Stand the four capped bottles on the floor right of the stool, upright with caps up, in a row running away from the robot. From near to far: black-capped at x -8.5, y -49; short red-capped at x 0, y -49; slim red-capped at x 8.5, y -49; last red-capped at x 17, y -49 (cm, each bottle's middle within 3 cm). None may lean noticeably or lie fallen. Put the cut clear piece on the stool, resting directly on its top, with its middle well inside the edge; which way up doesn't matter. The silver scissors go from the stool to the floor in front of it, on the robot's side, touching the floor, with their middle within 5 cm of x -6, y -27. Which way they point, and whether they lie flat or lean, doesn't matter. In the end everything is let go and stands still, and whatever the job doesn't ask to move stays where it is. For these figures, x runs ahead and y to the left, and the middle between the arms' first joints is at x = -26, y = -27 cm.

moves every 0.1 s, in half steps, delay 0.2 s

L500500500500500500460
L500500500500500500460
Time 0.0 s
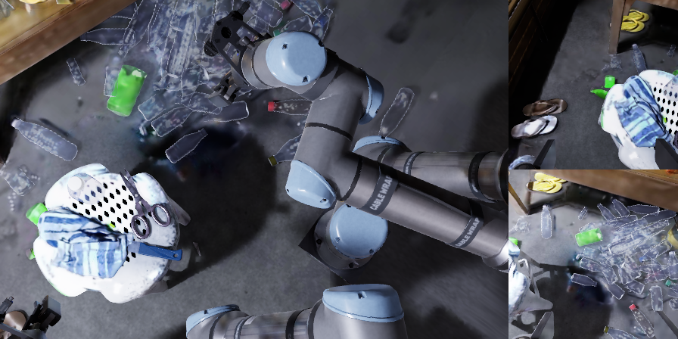C578 R490769354465590527560499580088 L402766239461587530561500579087

L500500500500500500460
hold
L500500500500500500462
L500500500500500500476
L500500500500500500491
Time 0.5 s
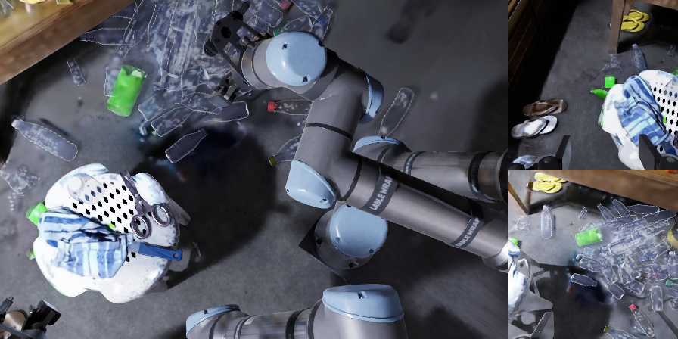C578 R490769354465590527560499580088 L402766239461587530561500579056

L500500500500500500493
hold
hold
hold
hold
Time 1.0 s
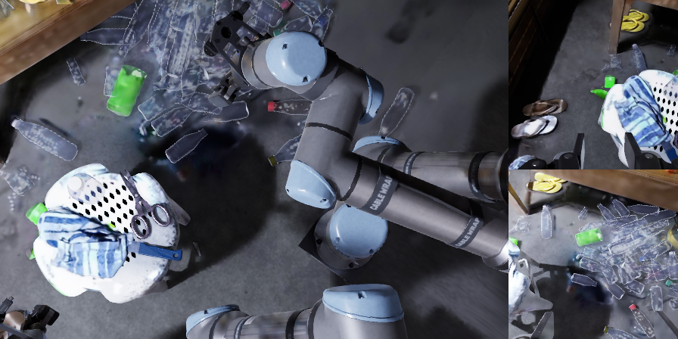C578 R490769354465590527560499580088 L402766239461587530561500579040

L499498503497506499500
L497498508495512498500
L493496512491522495500
L490494520488530494500
L488494526486540493500
L484496532482550491500
L481496540480560490500
L479498548477570489500
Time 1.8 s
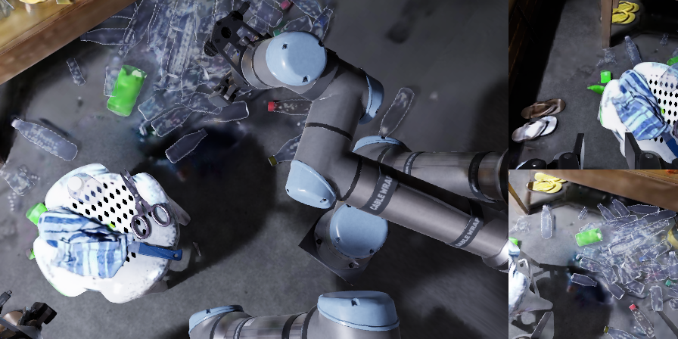C578 R490769354465590527560499580088 L401765241467589531570502571040

L476502556476578487500
L473506564475586485500
L472510571475594485500
L472516580476602483500
L472524591476608483500
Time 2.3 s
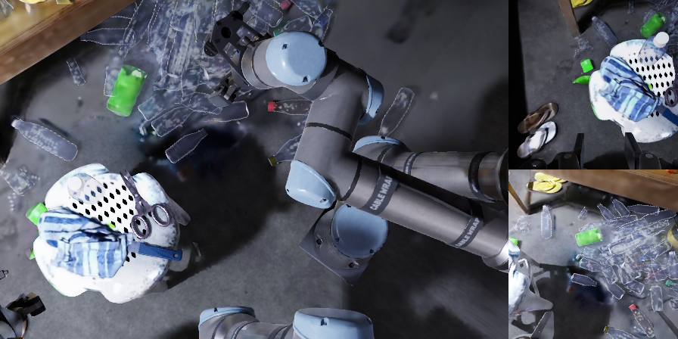C578 R490769354465590527560499580088 L398765248484594529591503541040

L474530599477614480500
L478538608479620479500
L483548617480626476500
L487556626483630475500
L495566633486632471500
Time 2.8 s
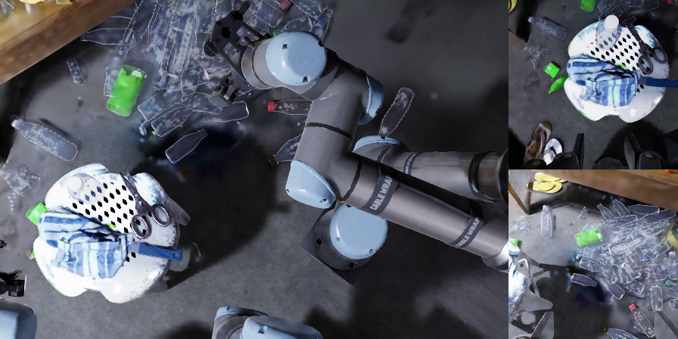C578 R490769354465590527560499580088 L394769261507598519599496485040

L502574639487634468500
L511582643490634465500
L521590647491634462500
L533598648492634460500
L544604648493632457500
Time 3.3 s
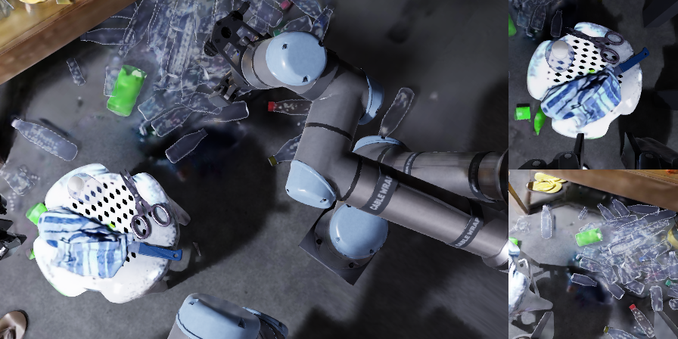C578 R490769354465590527560499580088 L393779281529596499565479427040

L554608645494630454500
L563612641495626452500
L571616635495622447500
L578616627495616447500
L586616619494610445500
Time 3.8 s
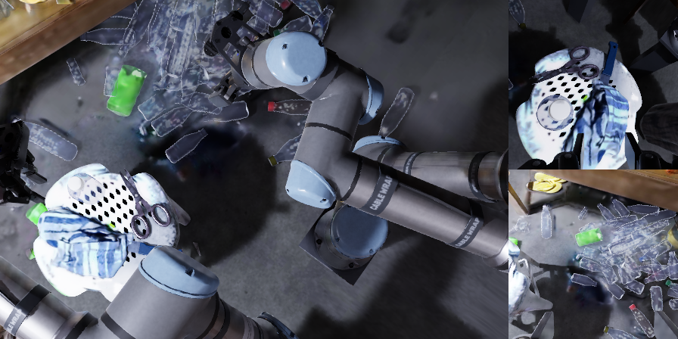C578 R490769354465590527560499580088 L399794303539587471498469405040

L589614608494604445500
L591612598492598446500
L592608587493590448500
L590600577492582451500
L585594566492574455500
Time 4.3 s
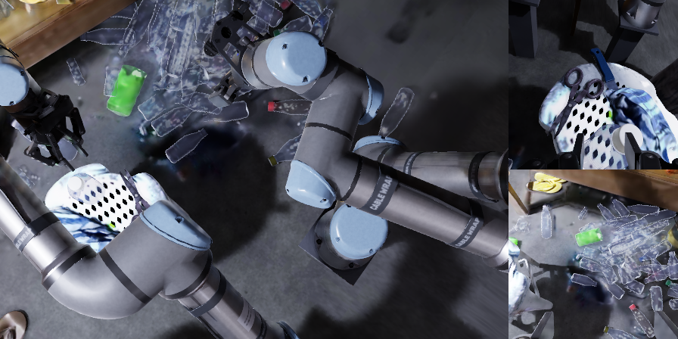C578 R490769354465590527560499580088 L412811320538575446440476424040

L578584556491564458500
L571574546492554464500
L560562538492546469500
L549550528494536474500
L536536520496526482500
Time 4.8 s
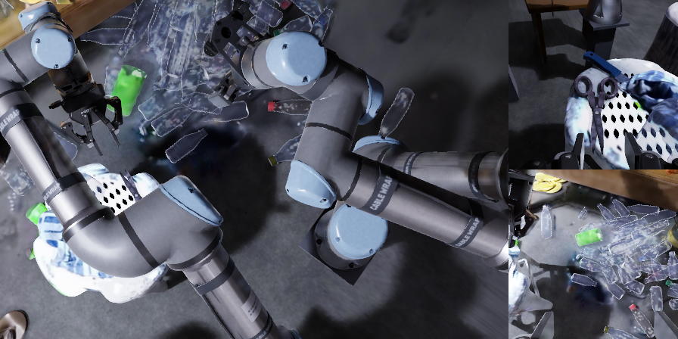C578 R490769354465590527560499580088 L424825330531564430412491453040

L523524511497516488500
L514514507499508494500
L506508504
L504504503
L503502501
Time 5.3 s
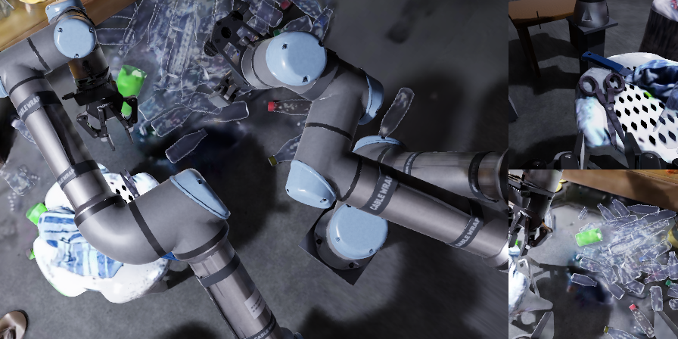C578 R490769354465590527560499580088 L429830333527560425406498465040

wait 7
L498508496
L494530478495498498500
L493558452491494495500
L494584423488490494500
L497602397488488493500
L506602386488488493500
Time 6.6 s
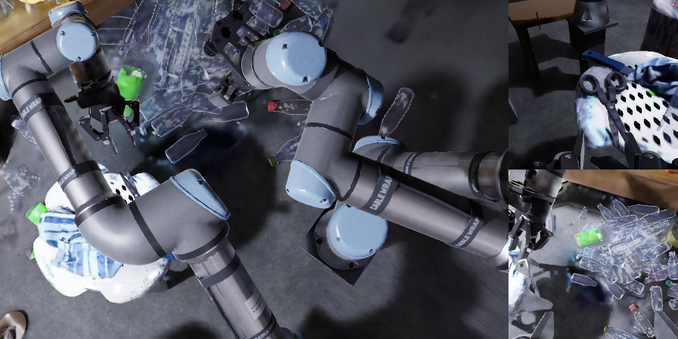C578 R490769354465590527560499580088 L429834331528558424407499464040

L509586398488490494500
L509558425492492497500
L506534453495494498500
L501516475
L498506487
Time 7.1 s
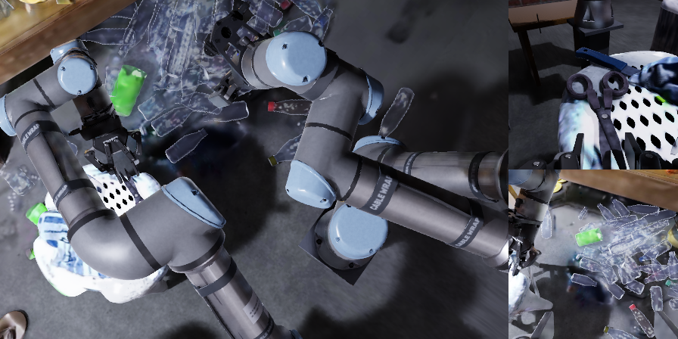C578 R490769354465590527560499580088 L430847316534552422409500460040

L497502495
hold
hold
hold
hold
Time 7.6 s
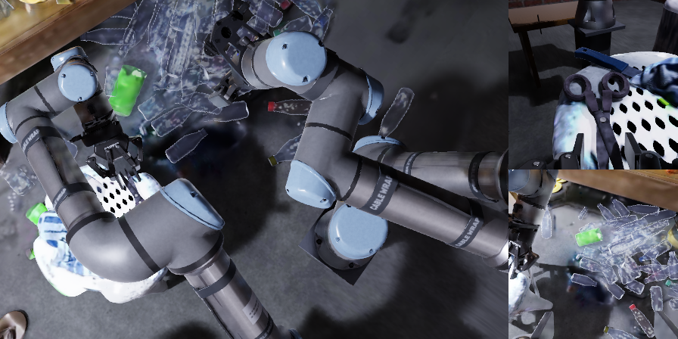C578 R490769354465590527560499580088 L430849314535552422409499458040

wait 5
L502502499
hold
L500504500
L500504500
L500506500
L500506500
L500508500
L502508499
L502508499
L502508499
L502508499
L502510499
L502510499
L500510500
L500510500
L500508500
L500508500
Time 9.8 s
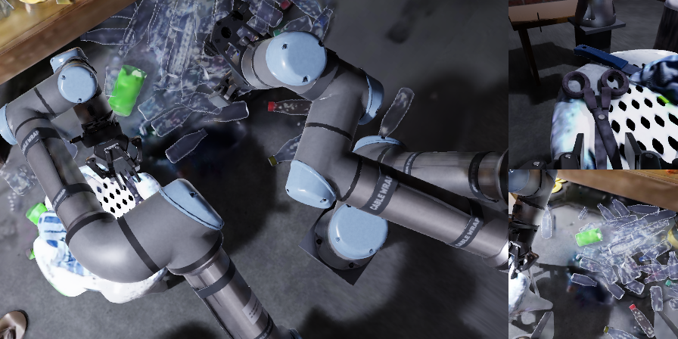C578 R490769354465590527560499580088 L430850314535552422409499458040

L502508499
L500500500
hold
L500498500
L500496500
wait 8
L500500500500500500460
L500498500500500500460
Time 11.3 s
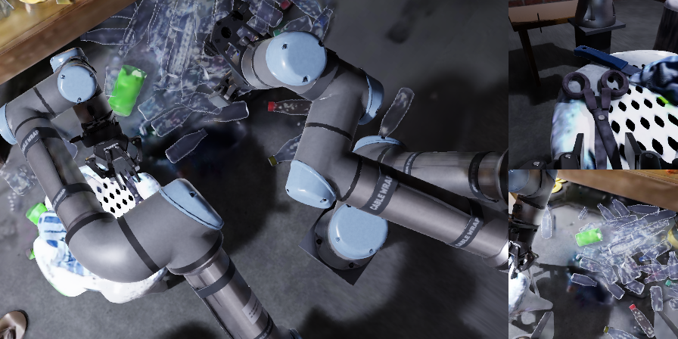C578 R490769354465590527560499580088 L430850314535552422409499458040

L500498500500500500460
hold
L500500500500500500470
L500500500500500500483
L508472507500500500485
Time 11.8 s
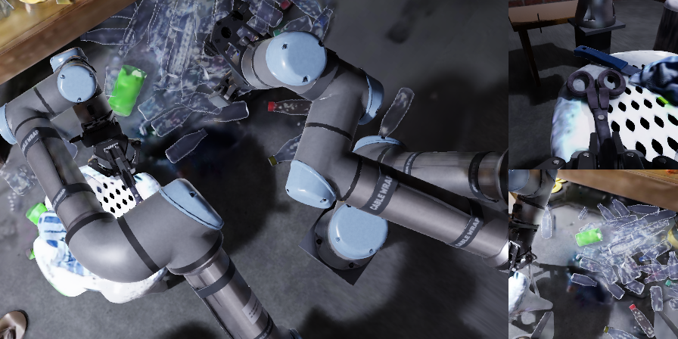C578 R490769354465590527560499580088 L430850314535552422409499458015

L514444515500500500485
L531412536516500506485
L544386554531500510490
L558374574544500514490
L567370590554500516490
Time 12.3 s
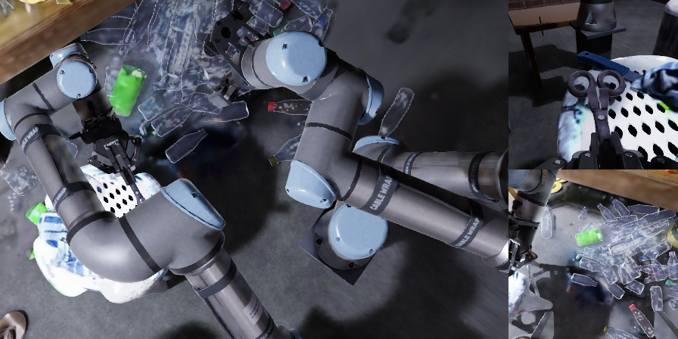C578 R490769354465590527560499580088 L431845316535553423409500458015

L574374600560500518490
L579378606562500519490
L582382612562500519490
L564410587549500514490
L565412589549500514490
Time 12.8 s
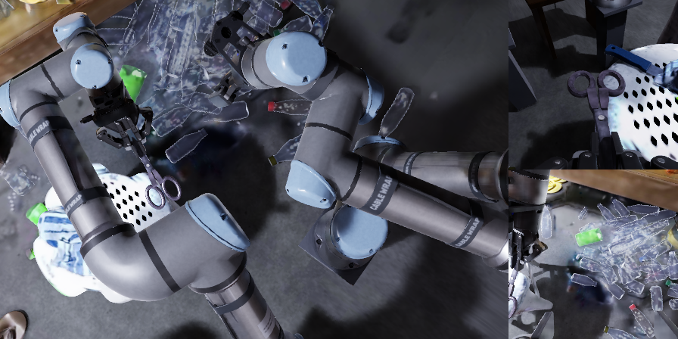C578 R490769354465590527560499580088 L441827329530574440409503458015

L548438563534500510490
L534456544523500507490
L521472525513500505490
L511484513508500503490
L507490505
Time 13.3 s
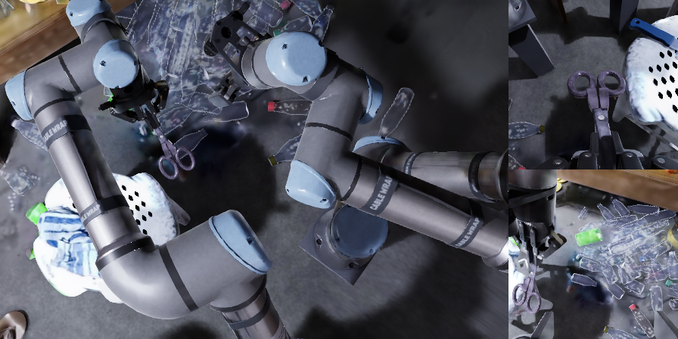C578 R490769354465590527560499580088 L449815341524587458409506460015

L504494503
L503496501
L503496501
L503498501
hold
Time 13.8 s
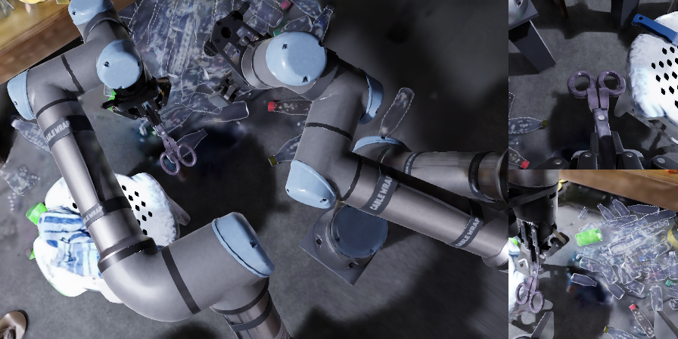C578 R490769354465590527560499580088 L450814342524589460409506460015

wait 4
L505524502497504499490
L516594506488510499490
L536700505479522499490
L563824492466534498490
L557788490469530499490
L547720487475522499490
L569778454469530499490
L555716458475524499490
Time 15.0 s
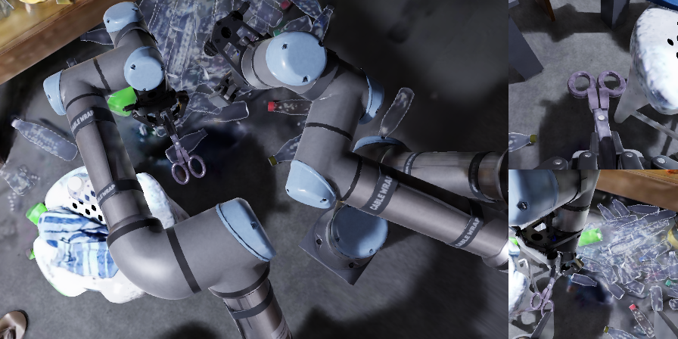C578 R490769354465590527560499580088 L456843343519584449405503469015

L589818409464536499490
L572754419471530500490
L557694433478522500490
L578752381471532499490
L563696399476524500490
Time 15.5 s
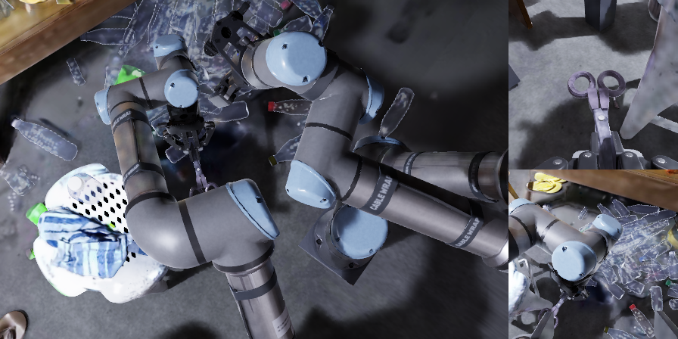C578 R490769354465590527560499580088 L466881335511575435401500483015

L590772331464538499490
L571714357471530500490
L553660388478522500490
L563686339473530500490
L568704295469534499490
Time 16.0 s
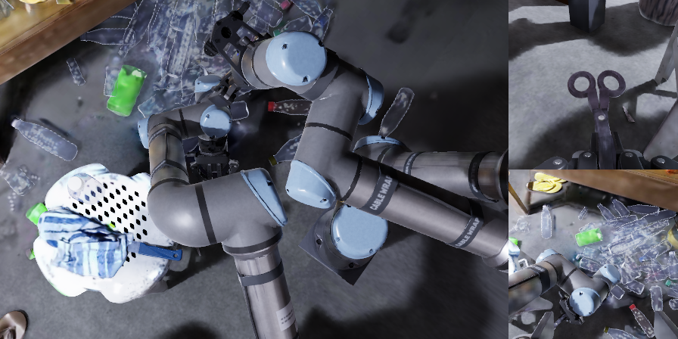C578 R490769354465590527560499580088 L477914318500565424400498499015

L558672319473530500490
L554664308471530500490
L540624341479524501490
L526586383483518501490
L517554423489512501490
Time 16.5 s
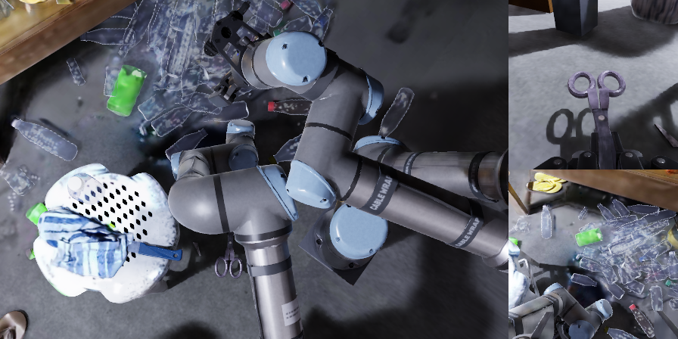C578 R490769354465590527560499580088 L486940293488555417401499514015

L508530456494506501490
L504516476
L500508487
L500506491
L499504494
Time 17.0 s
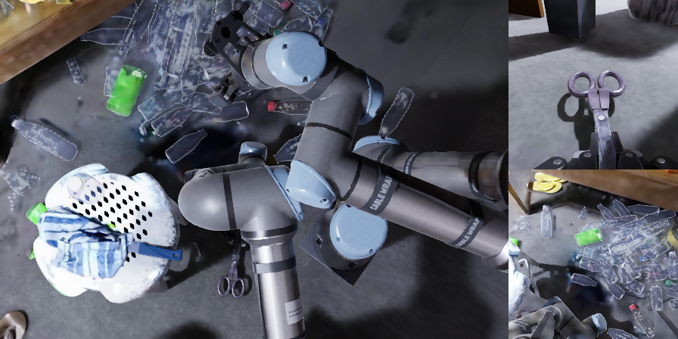C578 R490769354465590527560499580088 L488948282483550415402499520015

L500504496
L500504496
L500504496
L500504496
L500502496
L500502496
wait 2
L492514493499508498490
L475536481499520498490
L469546477499526498490
L473540480500522500490
L480528485500516500490
L489516492500508500490
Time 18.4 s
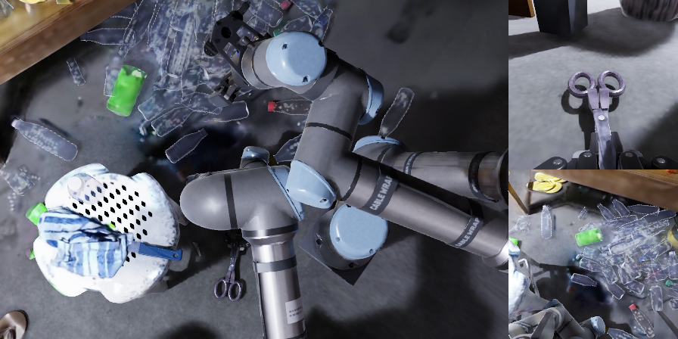C578 R490769354465590527560499580088 L486952279478550416403500526015

L494508496
L497504499
hold
L500502500500500500525
L500500500500500500525
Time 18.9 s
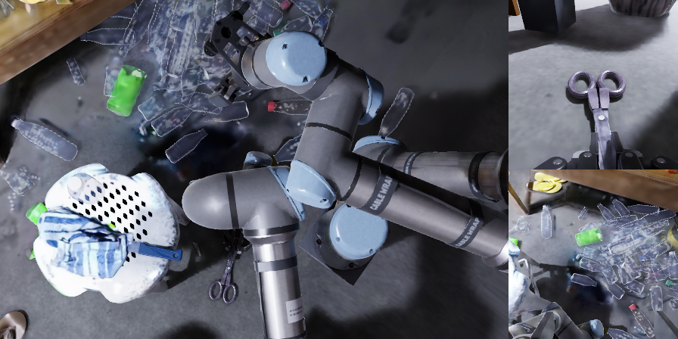C578 R490769354465590527560499580088 L485954278473550417405500530015

L500500500500500500525
L500500500500500500525
L503464512500500500522
L506428522500500500507
L505382524497492512500
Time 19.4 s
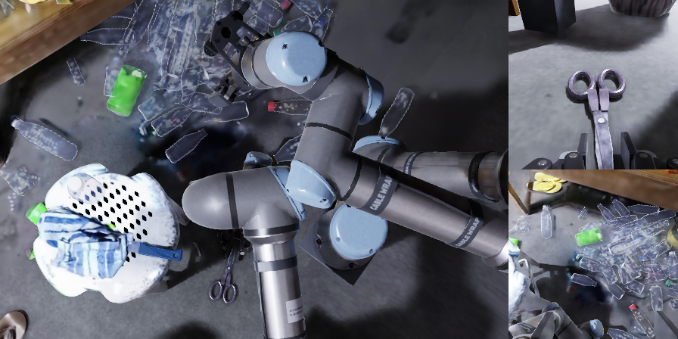C578 R490769354465590527560499580088 L485954278473550417405500531036

L506346526494486525500
L504324522490478534500
L503358516491482528500
L502350514490480531500
L501344515490478531500
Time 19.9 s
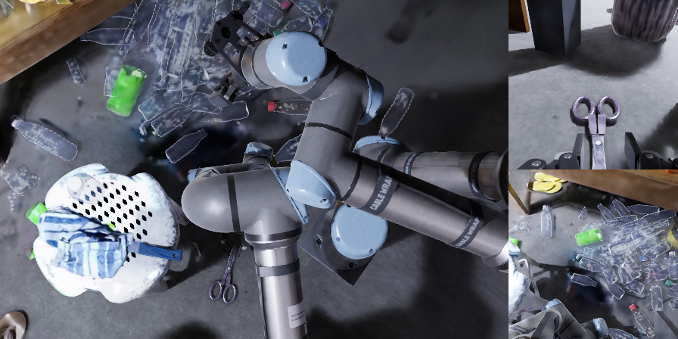C578 R490769354465590527560499580088 L485938280474545415404493526040

L501328515490476534500
L498314514488472535500
L499354512491478527500
L498350510490476525500
L495344509491474522500
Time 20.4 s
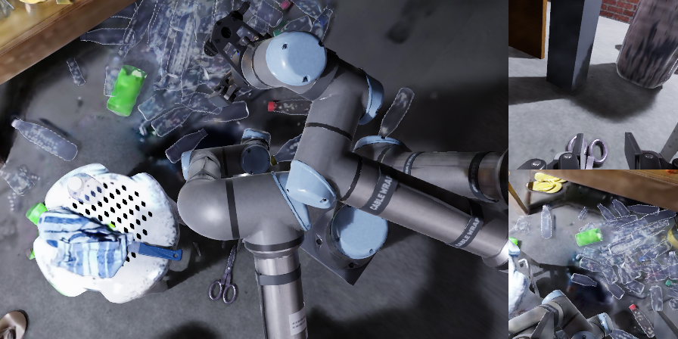C578 R490769354465590527560499580088 L486914282477536409404478516040

L493328508490472520500
L488314508489468519500
L490354507491474513500
L487350506491472513500
L482346504491468509500
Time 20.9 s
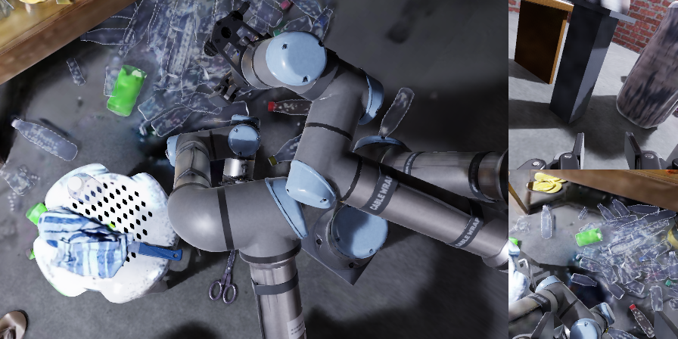C578 R490769354465590527560499580088 L485890283486528405405468505040

L475330503490462507500
L465318501491458504500
L471358500492466502500
L467354500493464499500
L459352497492460497500
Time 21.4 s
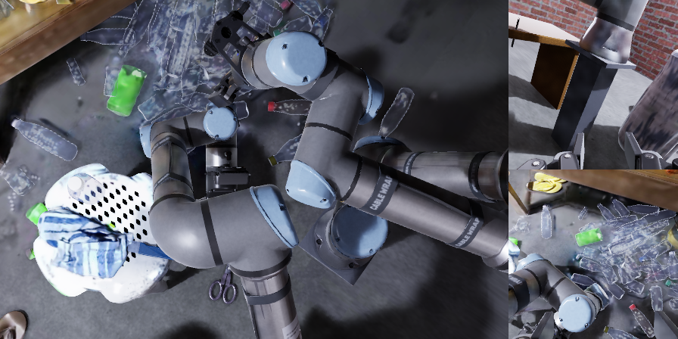C578 R490769354465590527560499580088 L482867283501522403407464490040

L450338497493454495500
L437328493493448490500
L448366494495458494500
L443364492496456491500
L435362489497454488500
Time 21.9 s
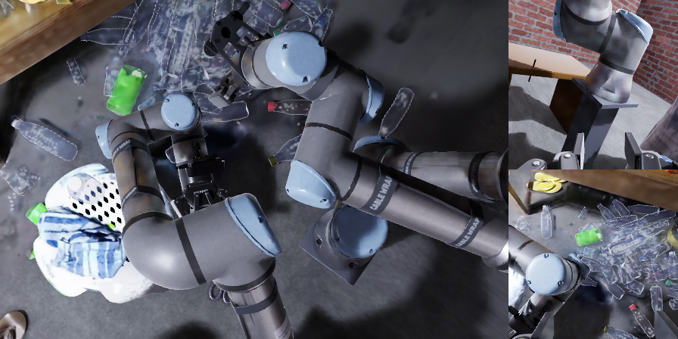C578 R490769354465590527560499580088 L475844283523518404411465472040

L424350485498448486500
L412342478499442483500
L430376483500454487500
L425376478499452485500
L418374473501452484500
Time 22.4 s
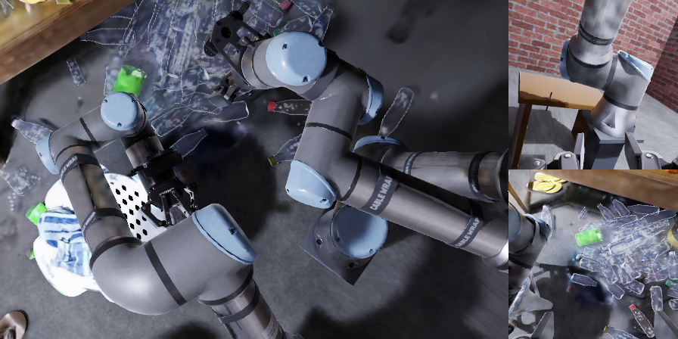C578 R490769354465590527560499580088 L465824281547513413418470451040

L408364466502446481500
L400356457504442480500
L421388465504454485500
L419386461504452485500
L416384454504450485500
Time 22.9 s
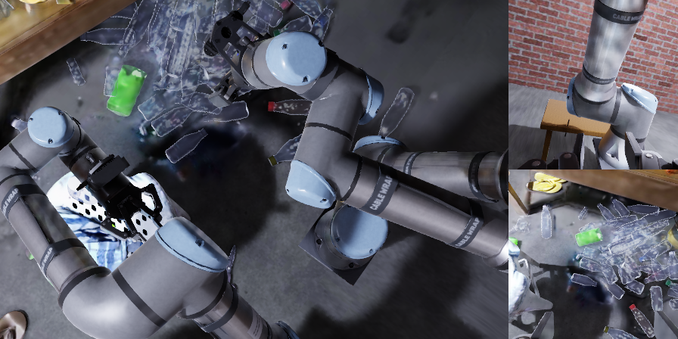C578 R490769354465590527560499580088 L452805277569508428431477431040

L408374446506446484500
L400366435507442483500
L421394447507454486500
L421394442507452486500
L420392434509450487500
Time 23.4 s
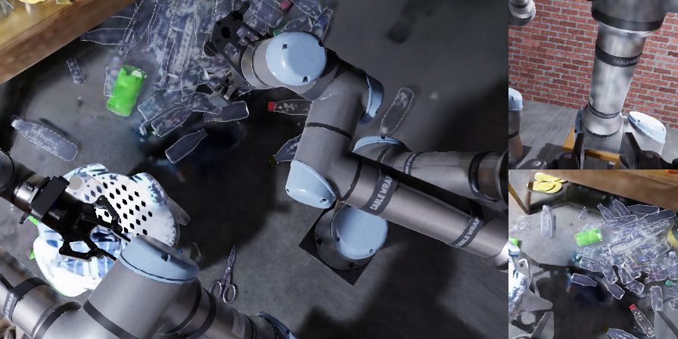C578 R490769354465590527560499580088 L439787270586502449450484415040

L415382423510446484500
L409372411512440483500
L431400429510454489500
L432398422510452489500
L454426445507466492500
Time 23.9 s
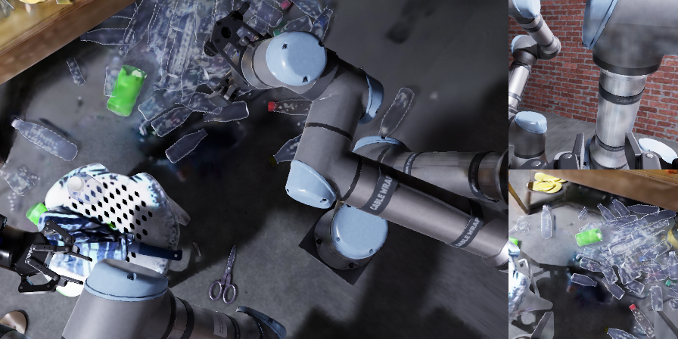C578 R490769354465590527560499580088 L426771259596496474473491404040

L468448460505476496500
L483468477503486496500
L492482488502492499500
L497488495
L501492497
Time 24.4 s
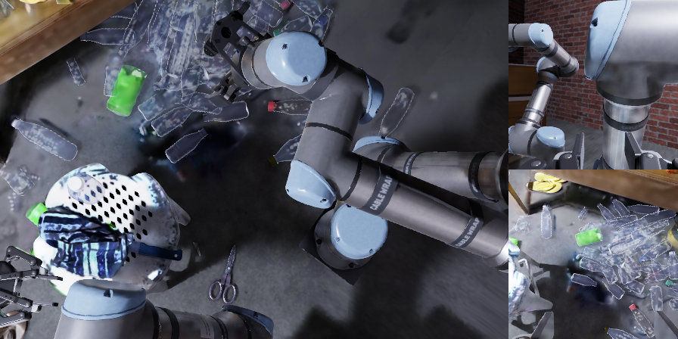C578 R490769354465590527560499580088 L419761252599492490489495401040

L501494497
L502494499
L502496499
L502496499
L502496499
L502496499
L502496499
L502496499
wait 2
R503504505500502500500
R507512519496508497500
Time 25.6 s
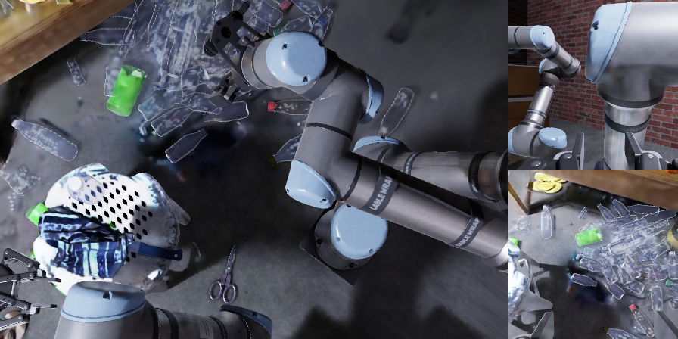C578 R490769354465590527560499580088 L419760251599493491491495401040

R514526544493518495500
R527544571489532490500
R544564601483544488500
R564582629480558485500
R591604654474568483500
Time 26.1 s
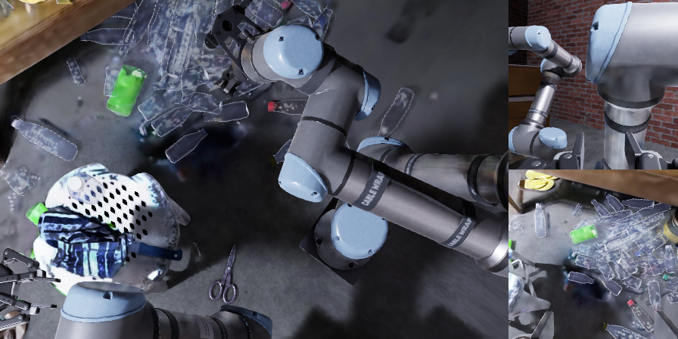C578 R492772358469591527565500576088 L419760251599493491491495401040

R622624672470578483500
R656642683464588486500
R632614641471570490500
R659626639470574492500
R690638633468578493500
